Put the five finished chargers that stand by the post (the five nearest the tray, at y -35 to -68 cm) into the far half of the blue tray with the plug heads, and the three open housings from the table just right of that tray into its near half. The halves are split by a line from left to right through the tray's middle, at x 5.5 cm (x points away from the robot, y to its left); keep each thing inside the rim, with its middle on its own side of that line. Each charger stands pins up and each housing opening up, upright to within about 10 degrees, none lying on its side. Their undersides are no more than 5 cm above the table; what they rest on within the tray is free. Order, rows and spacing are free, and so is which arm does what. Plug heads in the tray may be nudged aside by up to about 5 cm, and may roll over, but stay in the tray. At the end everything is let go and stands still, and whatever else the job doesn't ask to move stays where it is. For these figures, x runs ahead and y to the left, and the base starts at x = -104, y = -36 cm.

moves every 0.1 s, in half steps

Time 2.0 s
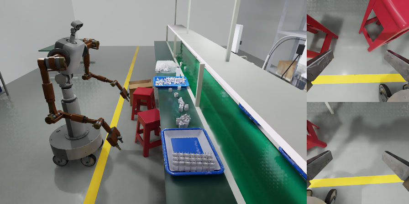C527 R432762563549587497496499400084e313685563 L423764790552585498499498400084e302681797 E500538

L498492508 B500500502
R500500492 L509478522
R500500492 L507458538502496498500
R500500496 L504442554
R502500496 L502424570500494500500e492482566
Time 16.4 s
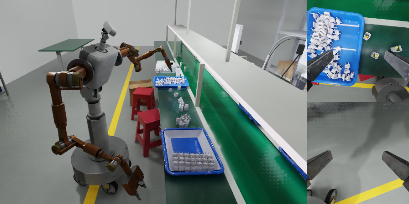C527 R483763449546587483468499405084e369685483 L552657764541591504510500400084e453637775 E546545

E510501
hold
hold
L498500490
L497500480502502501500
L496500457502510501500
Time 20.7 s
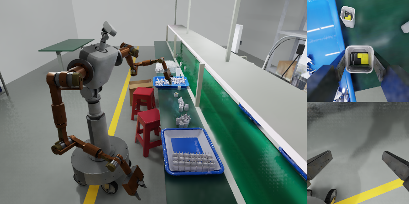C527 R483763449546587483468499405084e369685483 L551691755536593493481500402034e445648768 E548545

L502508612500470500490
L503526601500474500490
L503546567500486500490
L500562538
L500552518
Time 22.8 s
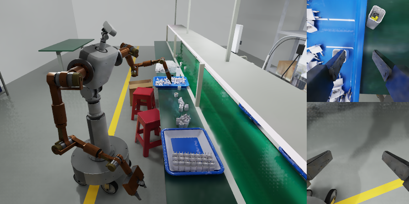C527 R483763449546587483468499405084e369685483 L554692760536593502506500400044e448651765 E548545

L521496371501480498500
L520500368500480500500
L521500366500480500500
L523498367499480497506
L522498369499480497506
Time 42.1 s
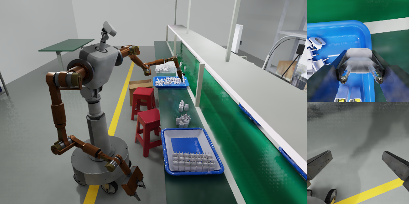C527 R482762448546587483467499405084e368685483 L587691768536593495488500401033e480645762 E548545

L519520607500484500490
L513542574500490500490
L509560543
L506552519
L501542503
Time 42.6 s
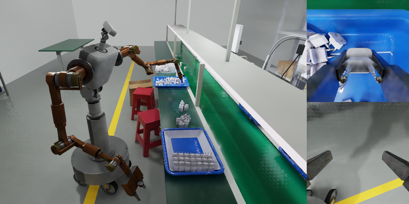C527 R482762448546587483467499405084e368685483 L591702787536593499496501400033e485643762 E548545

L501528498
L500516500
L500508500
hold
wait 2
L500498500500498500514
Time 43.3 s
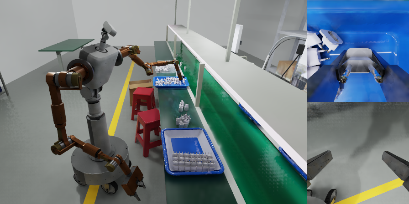C527 R482762448546587483467499405084e368685483 L591705787537593499496500400035e485645761 E548545

L500500500498498499510
hold
hold
hold
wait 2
L500488500
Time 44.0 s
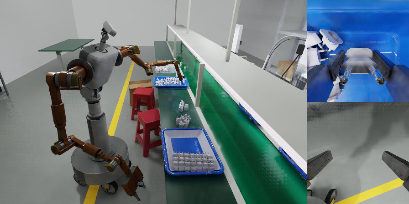C527 R482762448546587483467499405084e368685483 L591705787537593499496500400043e485644761 E548545

L500474500
L499448493500504500500
L498428486500506500500
L494432459500512500500
L489444429500518500500
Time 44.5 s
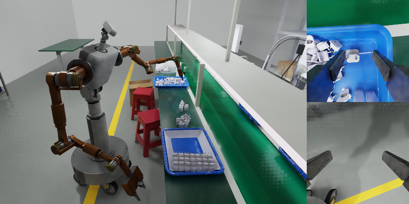C527 R482762448546587483467499405084e368685483 L591689780537593496489500401043e484642763 E548545

L484468400500522500500
L480490377502528501500
L479500372500532500500
L481502371500534500500
L480504370500536500504
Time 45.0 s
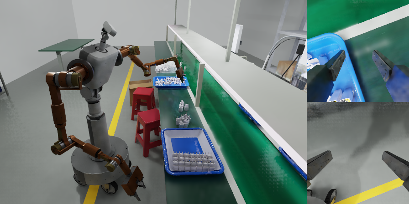C527 R482762448546587483467499405084e368685483 L586687751535593488465501406043e481647760 E548545

L480502370500538500500
L480502370499538502500
L481500371499540502500
L481500371500540500500
L481500371500540500500
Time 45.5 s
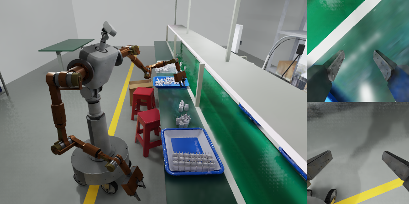C527 R482763448546587483467499405084e368685483 L580687712526593475430500429046e486652752 E548545

L482500369500538500500
L482498369498536499500
L481498371498536499506
L482498369500534500506
L482498369500530500500
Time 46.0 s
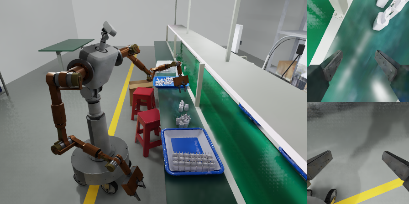C527 R482763448546587483467499405084e368685483 L574688676516593467410500456052e497655740 E548545

L481498371498528499500e546508438
L485498391498522499500
L489498409500516500500
L494498438500510500500
L496498464
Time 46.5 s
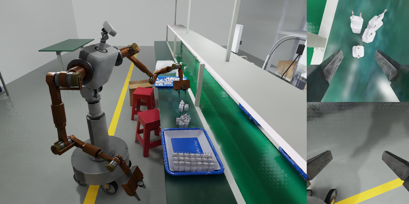C527 R482763448546587483467499405084e368685483 L570688651510593464404499472052e505658726 E548545

L498500483
L499500497
hold
hold
L502514501
L503526499
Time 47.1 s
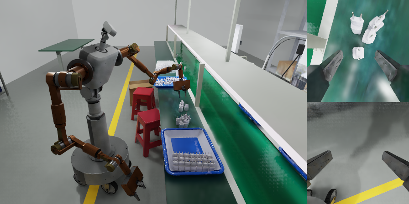C527 R482763448546587483467499406084e368685483 L571689650510593464404499472052e505658725 E548545

L504548500500496500500
L506568501500494500500
L501562503
L499548502
L500536500
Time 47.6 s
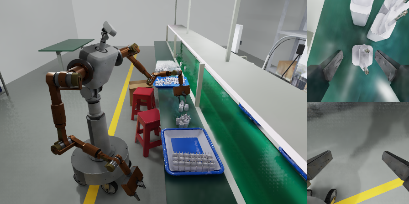C527 R482763448546587483467499406084e368685483 L572703651511593465405499469052e500662725 E548545

L497526501
L499512502500500500460
L500504500500500500460
L500502500500500500468
L500500500500500500468
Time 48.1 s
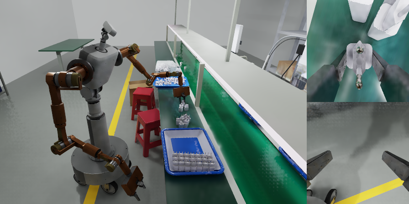C527 R482763448546587483467499406084e368685483 L572706651511593465405499469033e499663725 E548545

L500500500500500500468
hold
L500488500
L500478500
L501460512500498500490
L501444521500496500490
L498450555500488500490
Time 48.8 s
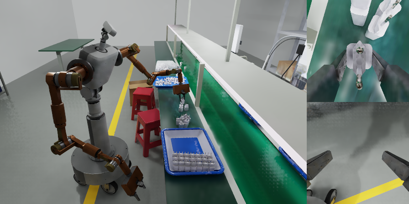C527 R482763448546587483467499406084e368685483 L571697654512593465406499467033e500661728 E548545

L496464586500484500490
L495484610500478500490
L494496621500474500490
L491502626502470501490
L491502626502468501490
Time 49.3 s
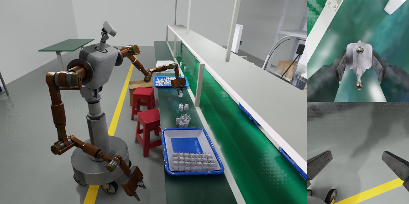C527 R482763448546587483467499406084e368685483 L570694684519593468416499445033e488657745 E548545

L493502627502466501490
L493502627500464500490
L492502624500464500490
L490502623502462501490
L492500624500462500490
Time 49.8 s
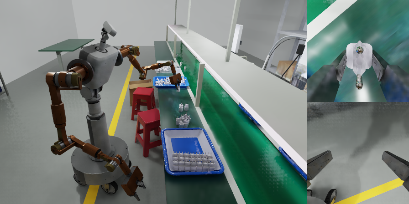C527 R482762448546587483467499406084e368685483 L569693717529593477440499420033e472655756 E548545

L492500624500462500490
L492502624500462500490
L492502624500464500490
L492500624502466501490
L491500622500466500490
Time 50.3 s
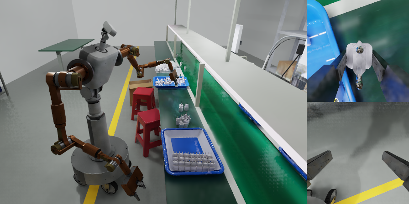C527 R482762448546587483467499406084e368685483 L567693751535593489471500404033e462652762 E548545

L493500622500470500490
L493498622500472500490
L493506618500474500490
L493514614500478500490
L495530583500486500490
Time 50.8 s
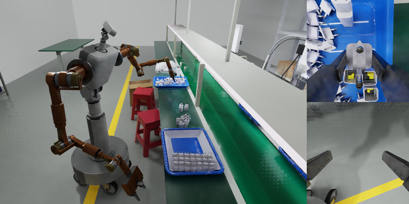C527 R482762448546587483467499406084e368685483 L566696783537593498495500400033e459649765 E548545

L497544555500494500490
L498542526
L499536506
L500524500
L501516498
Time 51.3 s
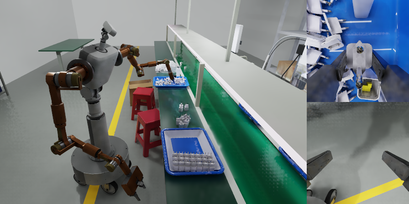C527 R482762448546587483467499405084e368685483 L565704788537593499497500400033e459650765 E548545

L500508500
hold
hold
hold
L500500500500500500514
L500502500500500500510
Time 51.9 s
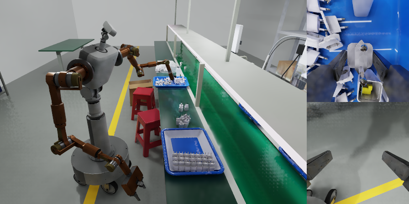C527 R482762448546587483467499405084e368685483 L565705788537593499497500400041e459650764 E548545

L500490500
L500476500
L501452494
L499432488
L503432463501498503500
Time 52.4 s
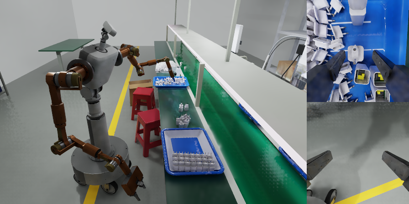C527 R482762448546587483467499405084e368685483 L566696786537593499496500400043e459648766 E548545

L504442439
L508464407501498503500
L510484386
L510496377500498504500
L511500375500496504500
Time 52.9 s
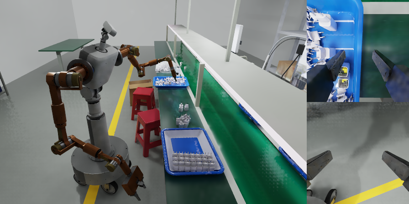C527 R483763448546587483468499405084e368685483 L567687759533594501501500400043e466651762 E548545

L512500373500498504500
L511502375500498504500
L512500373500496504504
L512500373500496504500
L512498373498498504500
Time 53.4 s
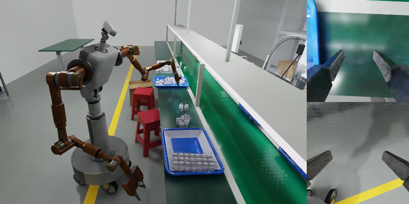C527 R483763448546587483468499405084e368685483 L570687725528596502504501400046e480658749 E548545

L512498373497498505500
L513498371499496506500
L513498371500496504500
L513498371500496504500
L513498371500496504500
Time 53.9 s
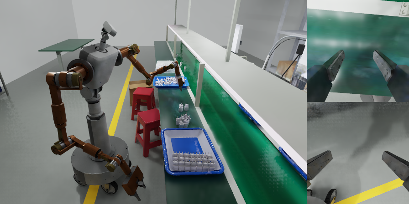C527 R483763448546587483468499405084e368685483 L572688690523597503509501400046e497663727 E548545

L513498371498498504505
L511498370498498504505
L511498370498496504500
L511498370498496504500
L510498372500498504500
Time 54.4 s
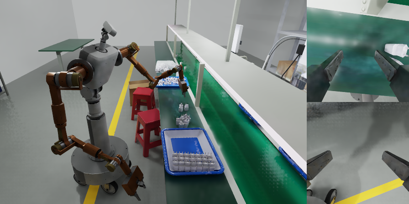C527 R483763448546587483468499405084e368685482 L575688656519598503512501401051e509664701 E548545

L510498374500498504500
L509498392
L508498412
L506498442499500502500
L503498463
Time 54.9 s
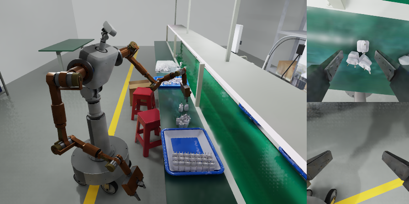C527 R482763448546587483468499405084e368685482 L576688633516599503512501401051e514661681 E548545

L502498483
L500500496
hold
hold
L505512498499500493500
L509524496500500487500
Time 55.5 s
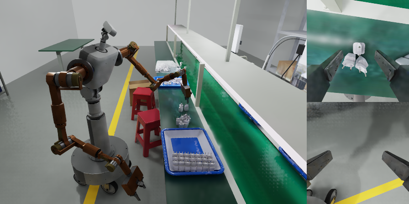C527 R482763448546587483468499405084e368685482 L578689631520598502513500401051e513662681 E548545

L511550497504502475500
L516570495505502464500
L504566500504500479500
L496552503
L500536500
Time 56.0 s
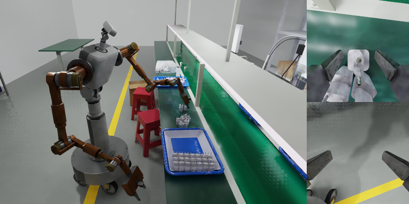C527 R482763448546587483468499405084e368685482 L580704631536593505512500401051e504669687 E548545

L500526500
L500514500500500500460
L500504500500500500460
L500502500500500500468
L500502500500500500468
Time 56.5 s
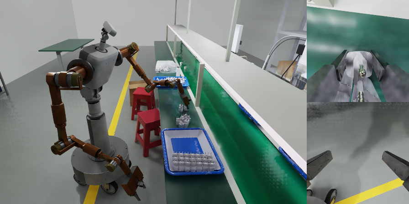C527 R482763448546587483468499405084e368685482 L581706631537593505512500401032e503669687 E548545

L500500500500500500468
hold
L500488500
L500476500
L501452507
L501430516
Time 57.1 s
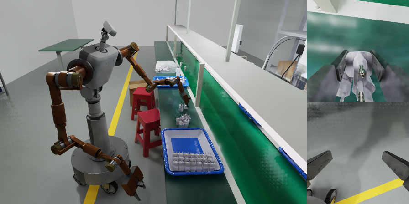C527 R482763448546587483468499405084e368685482 L580699631536593505512501401032e504668688 E548545

L503436547500502500490
L506450580
L506474609500502500490
L507492625500504500490
L506500632502504501490
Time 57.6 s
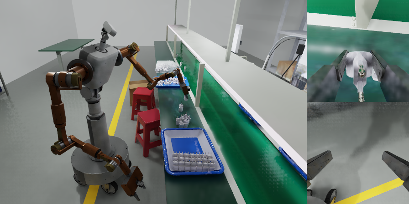C527 R482763448546587483467499406084e368685483 L582690656537593504509501400032e504666705 E548545

L506500632
L504500631500504500490
L504502631
L505502633500504500490e459488584
L504500635e459484580
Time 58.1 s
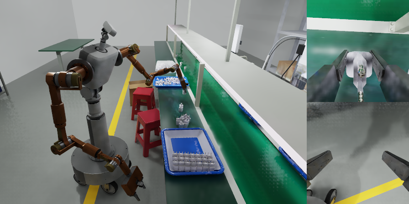C527 R482763448546587483467499406084e368685483 L584690692537593502505500400032e495663730 E548545

L504500632502504501490
L506500632502506501490
L506500632
L504500631500504500490
L504500631
